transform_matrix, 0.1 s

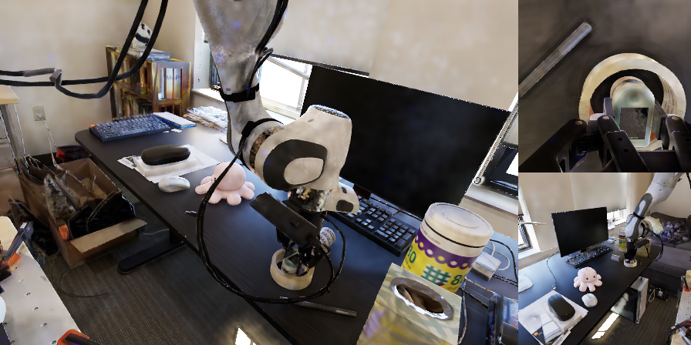R 504 -245 28, 0 0 -100, 19 98 0, 37. Camera 60 -447 474, 72 54 -44, 64 -76 13
matrix: -0.982 0.186 0.002 0.504 0.186 0.982 0.005 -0.245 -0.001 0.005 -1.000 0.028; gripper: 0.037

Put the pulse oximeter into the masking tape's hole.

matrix: -0.982 0.189 0.002 0.502 0.189 0.982 0.000 -0.244 -0.002 0.000 -1.000 0.028; gripper: 0.000
